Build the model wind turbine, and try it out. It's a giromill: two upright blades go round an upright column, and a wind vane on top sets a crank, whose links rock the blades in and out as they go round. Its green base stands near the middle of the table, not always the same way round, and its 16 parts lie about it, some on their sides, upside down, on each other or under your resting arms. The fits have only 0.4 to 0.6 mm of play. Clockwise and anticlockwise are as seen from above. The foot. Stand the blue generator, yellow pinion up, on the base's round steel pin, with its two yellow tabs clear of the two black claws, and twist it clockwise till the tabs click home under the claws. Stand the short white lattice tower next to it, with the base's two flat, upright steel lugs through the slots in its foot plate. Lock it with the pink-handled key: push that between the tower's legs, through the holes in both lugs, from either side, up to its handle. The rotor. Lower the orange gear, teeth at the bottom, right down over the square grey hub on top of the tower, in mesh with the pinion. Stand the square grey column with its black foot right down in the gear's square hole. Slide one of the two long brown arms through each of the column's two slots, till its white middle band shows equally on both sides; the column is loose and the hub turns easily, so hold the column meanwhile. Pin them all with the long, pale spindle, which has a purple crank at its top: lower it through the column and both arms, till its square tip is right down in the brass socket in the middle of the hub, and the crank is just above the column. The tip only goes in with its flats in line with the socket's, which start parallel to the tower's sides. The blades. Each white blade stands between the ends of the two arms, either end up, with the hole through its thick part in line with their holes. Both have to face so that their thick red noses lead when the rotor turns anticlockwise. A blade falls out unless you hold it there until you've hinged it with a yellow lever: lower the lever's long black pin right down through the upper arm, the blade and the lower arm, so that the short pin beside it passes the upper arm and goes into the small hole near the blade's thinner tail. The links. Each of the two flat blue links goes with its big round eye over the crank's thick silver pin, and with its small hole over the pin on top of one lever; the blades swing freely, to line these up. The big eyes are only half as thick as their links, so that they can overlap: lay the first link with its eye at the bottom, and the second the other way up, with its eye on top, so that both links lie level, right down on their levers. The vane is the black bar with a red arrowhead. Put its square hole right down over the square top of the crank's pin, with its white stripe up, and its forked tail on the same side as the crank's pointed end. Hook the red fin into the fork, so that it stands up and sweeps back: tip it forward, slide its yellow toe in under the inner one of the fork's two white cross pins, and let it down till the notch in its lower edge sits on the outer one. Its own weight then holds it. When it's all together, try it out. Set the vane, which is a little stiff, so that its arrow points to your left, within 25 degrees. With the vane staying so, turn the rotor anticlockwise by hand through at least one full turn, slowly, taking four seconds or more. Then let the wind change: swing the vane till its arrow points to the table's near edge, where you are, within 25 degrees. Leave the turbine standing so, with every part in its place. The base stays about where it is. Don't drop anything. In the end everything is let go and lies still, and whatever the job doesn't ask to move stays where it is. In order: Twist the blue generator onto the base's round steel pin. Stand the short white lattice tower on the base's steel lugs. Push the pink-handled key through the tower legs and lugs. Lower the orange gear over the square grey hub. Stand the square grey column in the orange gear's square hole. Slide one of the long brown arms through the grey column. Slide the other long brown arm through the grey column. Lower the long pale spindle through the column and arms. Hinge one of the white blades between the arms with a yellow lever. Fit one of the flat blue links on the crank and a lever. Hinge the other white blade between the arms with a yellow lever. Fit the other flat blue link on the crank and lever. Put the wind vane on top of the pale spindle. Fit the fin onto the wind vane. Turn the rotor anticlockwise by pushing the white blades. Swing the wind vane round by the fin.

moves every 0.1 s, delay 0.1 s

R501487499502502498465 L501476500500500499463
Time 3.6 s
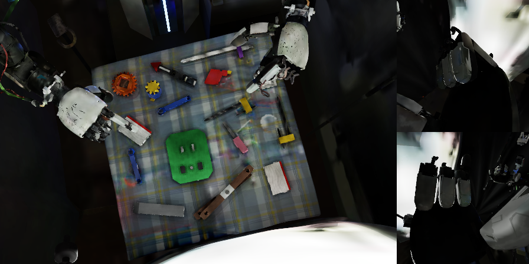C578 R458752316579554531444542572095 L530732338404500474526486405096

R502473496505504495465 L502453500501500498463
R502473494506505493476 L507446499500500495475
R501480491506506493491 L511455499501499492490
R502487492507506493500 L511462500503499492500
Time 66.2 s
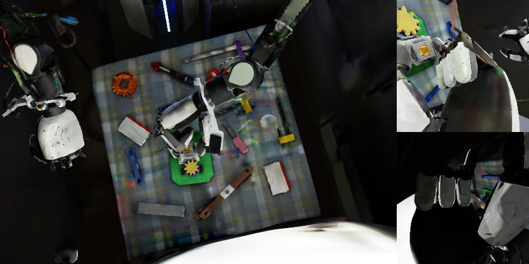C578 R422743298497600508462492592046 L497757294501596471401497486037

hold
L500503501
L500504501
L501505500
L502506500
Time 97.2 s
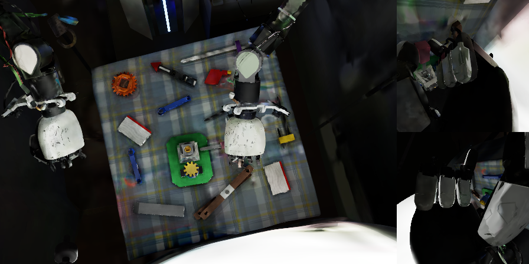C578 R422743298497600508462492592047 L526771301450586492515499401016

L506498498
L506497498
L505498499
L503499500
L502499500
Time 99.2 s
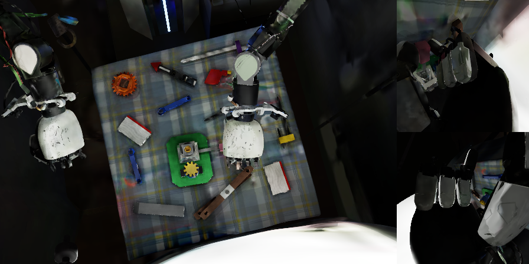C578 R422743298497600508462492592047 L525772299449586492515499401016

hold
hold
hold
hold
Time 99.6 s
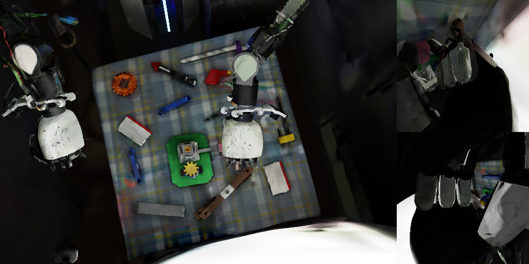C578 R422743298497600508462492592047 L525772299449586492515500401016

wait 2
L499500500
L497500501
L494499501
L494499500
L493499499
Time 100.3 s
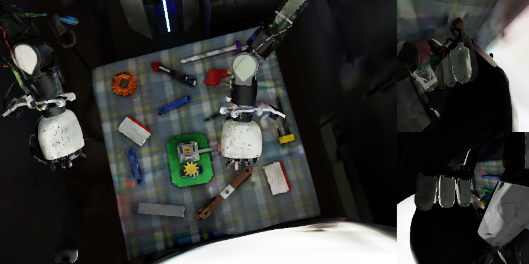C578 R422743298497600508462492592047 L524772299450586492515499401016

L492500499
L491500499
L500500500
L500500500500500500490
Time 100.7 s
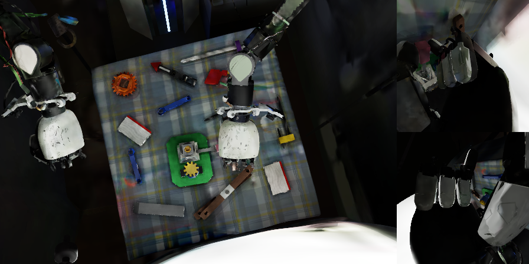C578 R422743298497600508462492592047 L523772299451586491515499401016

hold
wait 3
L498500500
L496500500
L493500499
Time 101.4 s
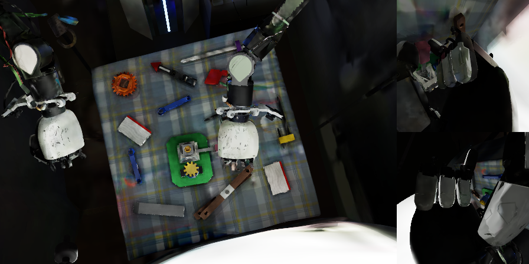C578 R422743298497600508462492592047 L522772299450586492515499401016

L492500499
L492499499
L492499499
L493500499
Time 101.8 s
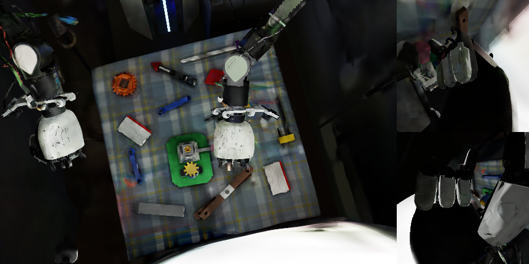C578 R422743298497600508462492592047 L520772299450586492515499401016

L492500499
L492499498
L492499498
L493500499
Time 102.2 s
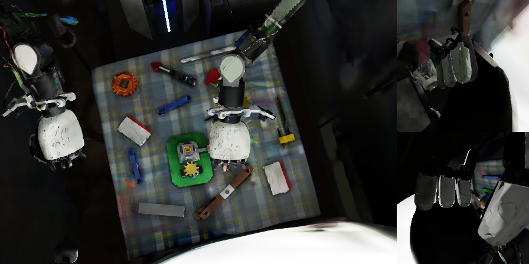C578 R422743298497600508462492592047 L517772298450586492515499401016

L493500499
L495499499
L497499499
hold
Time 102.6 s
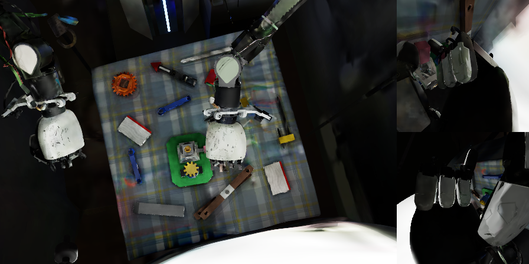C578 R422743298497600508462492592047 L515772298450586492515499401016

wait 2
L497500499
L496500499
L494500499
L495500498
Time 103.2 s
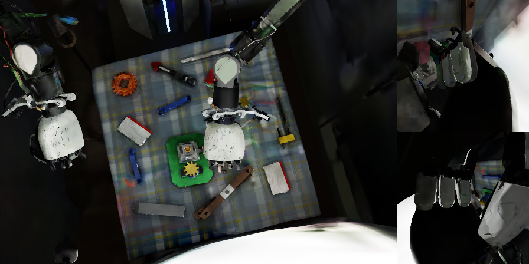C578 R422743298497600508462492592047 L514772298450586492515499401016

L494500499
L495499499
L495500499
L495500499
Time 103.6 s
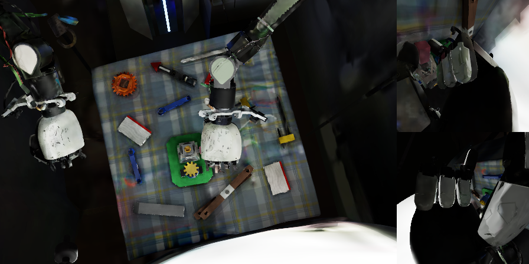C578 R422743298497600508462492592047 L513772298450586492515499401016

L496500499
L496500499
L496500499
L500500500
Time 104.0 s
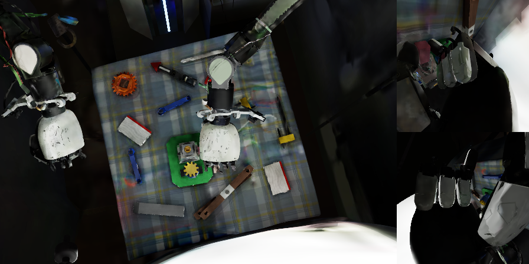C578 R422743298497600508462492592047 L512772297450586492516499401016

hold
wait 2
L500500500500500500514
hold
hold
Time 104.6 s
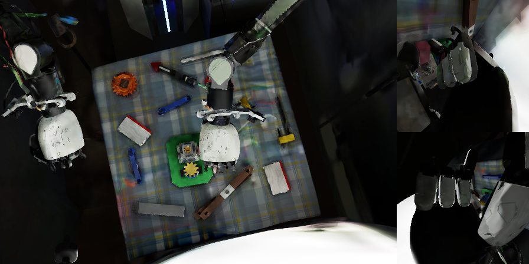C578 R422743298497600508462492592047 L512772297450586492516499401018

L500500500500500500496
L500500500500500500495
hold
hold
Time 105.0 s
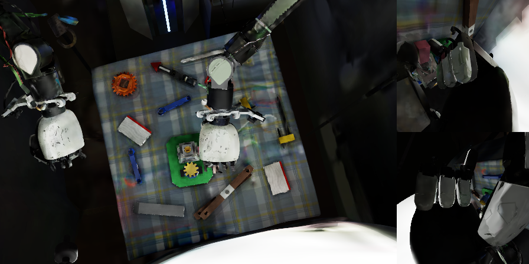C578 R422743298497600508462492592047 L512772297450586492515499401018

hold
hold
L500500500500500500505
L500500500500500500505
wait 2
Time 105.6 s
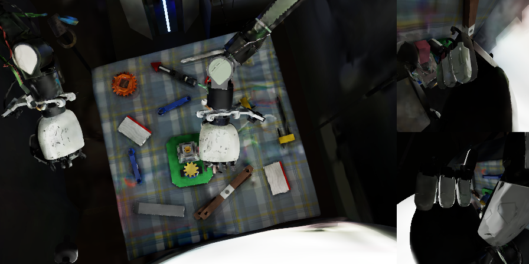C578 R422743298497600508462492592047 L512772297450586492515499401018

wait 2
L500500500500500500514
L500500500500500500514
L500500500500500500511
L501500500500500500507
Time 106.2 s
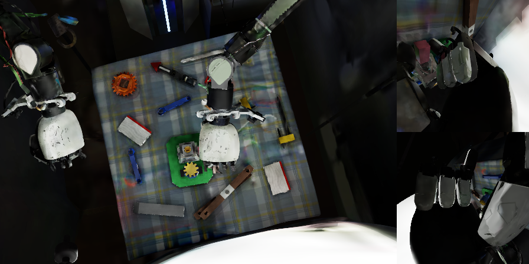C578 R422743298497600508462492592047 L512772297450586492515499401024

L500500500500500500506
L500500500500500500505
L500500500500500500505
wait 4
R509505511498494501517 L506491501
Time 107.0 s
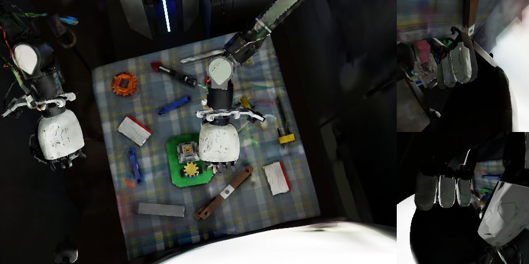C578 R422743298497600508462492592047 L512772297450586492515499401027

R517510523496487502517 L511481502
R515510522497487503514 L510481501
R514510523497486504509 L519482504500499498500
R514510524495486504507 L525482509501500496500
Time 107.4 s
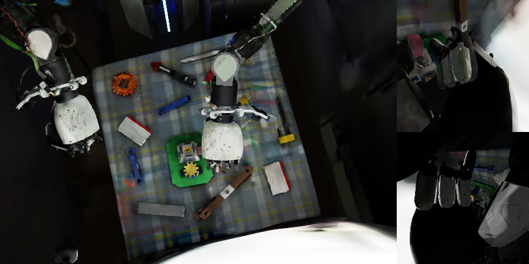C578 R429747305497600502449496586059 L515766298451587492514499401027

R511509521496488505505 L520486508
R511508519497488505505 L525489510501499497500
R513508519497489503500 L530490515502501494500
R513509520496487503500 L533489518502501494500
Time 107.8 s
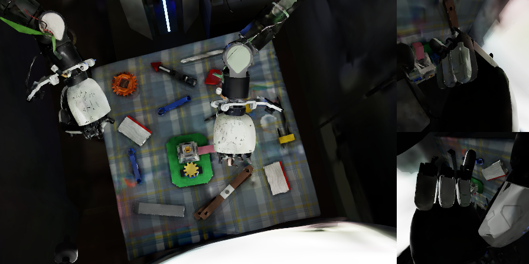C578 R435750314494600497437498577061 L524761303457590495512500401027

R509507514498491503500 L524492512501500496500
R508506514497491504500 L524493512501500496500
R513507517497491501500 L528491515502501494500
R516510522497488502500 L530489518502501494500
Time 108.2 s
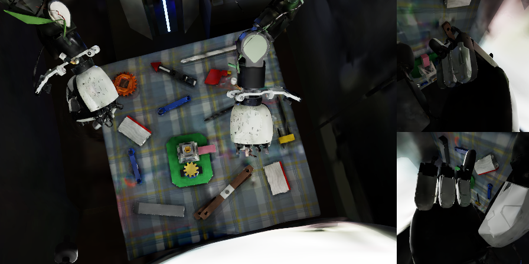C578 R438753319492599491428500569061 L534758308465594498510501400027

R512508516498491502500 L523492512501500496500
R511508515498492502500 L524492512501500496500
R513508518497490501500 L528491515502501494500
R516510522497488501500 L531489518502501494500
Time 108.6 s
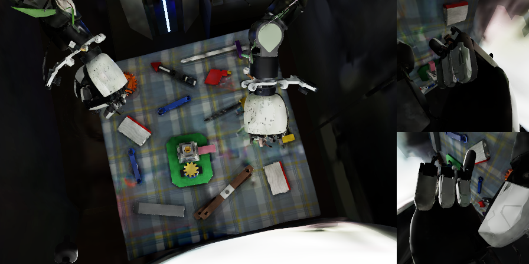C578 R442755324491599487421501561061 L543755312472596500509502400027

R512508517499492501500 L523493512501499496500
R512508516499492501500 L524493512501499496500
R515509518497490501500 L529491515502501494500
R517511522497489501500 L529490518502502494500
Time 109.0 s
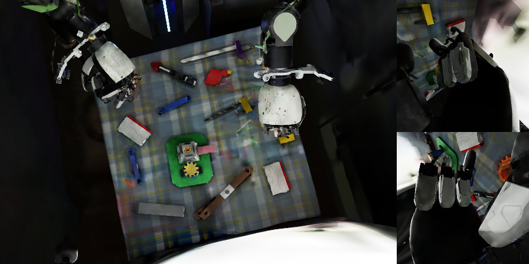C578 R448758331491598481413501549061 L553752318481598503506504400027

R513509518500492500500 L523492513501499497500
R513509518499492500500 L524492513501499496500
R514509519497490501500 L528491516502501494500
R516511522498490501500 L529491517502501494500
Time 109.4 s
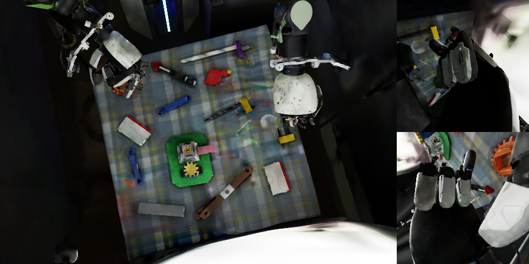C578 R453761337492597476407501537061 L564749323489599506504506400027

R513509518500493500500 L523493513501499497500
R507505510501497499500 L519494511500499497500
R502501503 L516495510501501497500
L514495509501501497500
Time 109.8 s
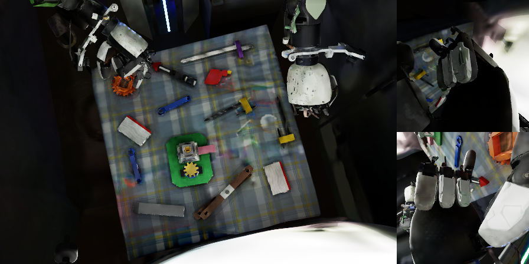C578 R456763342493597476405501531061 L572746328495600507505507400027

L514496508
L511496506500500498500
L509497505
L506498505
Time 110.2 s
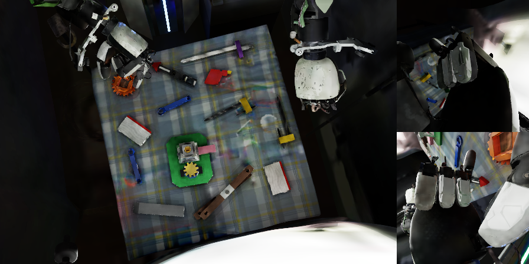C578 R456763342493597476405501531061 L576745330498600508504508400027

L506498505501500499500
L507498504
L507498504500500499500
L505498503
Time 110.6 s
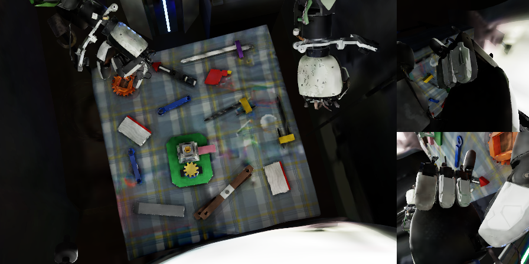C578 R456763342493597476405501531061 L579744332500600508504508400027

L503499502
hold
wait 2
R500507500
R500513500
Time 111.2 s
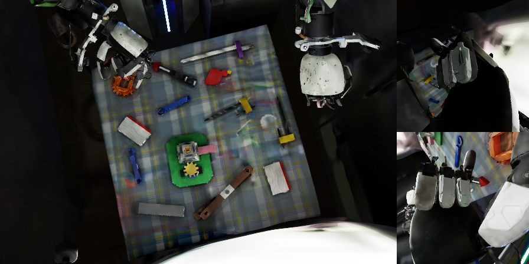C578 R456763342493597475405501531061 L579744332500600508504508400027

R500515501
R501511502
R502508501
R501508500
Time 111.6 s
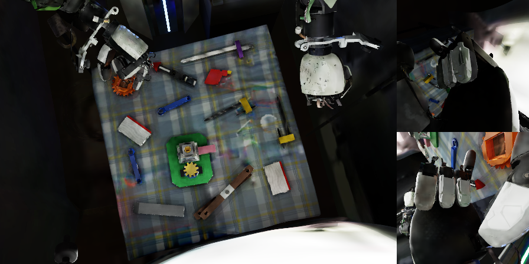C578 R456767342493597475405501531061 L579744332500600508504508400027

R501509501500499500500
R501509501
R501509501
R500508500
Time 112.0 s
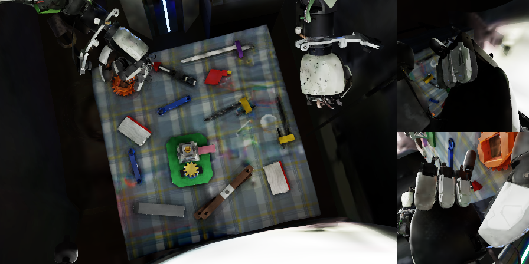C578 R456770342493597475405501530061 L579744332500600508504508400027

R500505500
R500503500
hold
hold
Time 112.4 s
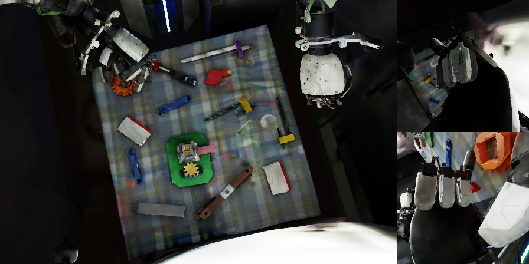C578 R456772342493597475405501530061 L579744332500600508504508400027

hold
R500501500500500500484
R501501500501500500484
R500500500501500501491
hold
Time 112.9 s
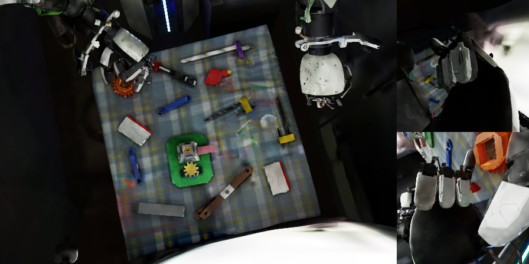C578 R456772342493597475405501530053 L579744332500600508504508400027

hold
hold
hold
R500501501500500500492
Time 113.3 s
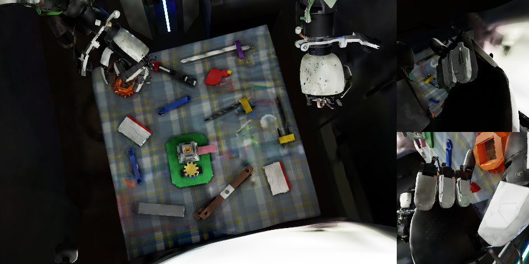C578 R456771342493597475405501530051 L579744332500600508504508400027

R500501500500500500492
R501500500500500500495
hold
hold
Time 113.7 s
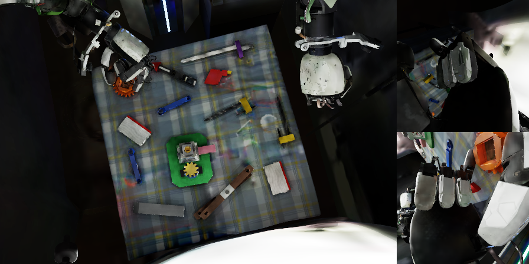C578 R456771342493596475405501530048 L579744332500600508504508400027

hold
R500501501500500500484
R500501501500500500484
R500500500500500499485
hold
